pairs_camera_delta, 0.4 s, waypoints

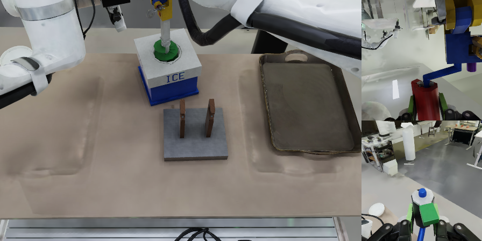R -58 -450 623, -62 -44 65, 76 -55 34, 31. L -18 -333 667, 95 -26 18, -31 -83 47, 37. Camera 858, 2 -51 -86

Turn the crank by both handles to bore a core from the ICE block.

R: position x=+0 y=-1 z=-1 rotation rx=+0.1 ry=+0.0 rz=+0.0 grip=-31 | L: position x=+2 y=+1 z=-1 rotation rx=+0.0 ry=+0.1 rz=+0.0 grip=+11
